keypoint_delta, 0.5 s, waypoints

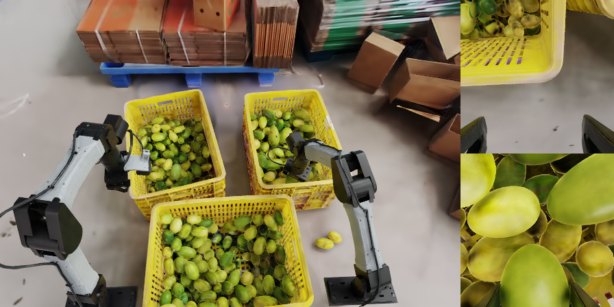R 282 1046 554, -1 100 3, 88 3 -48, 47. L -332 808 418, -1 100 -1, 21 -1 -98, 70. Camera 1163, 1 84 54, 100 -2 0

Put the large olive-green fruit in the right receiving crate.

R500515500487500504512500490 L500500500500500500500500500
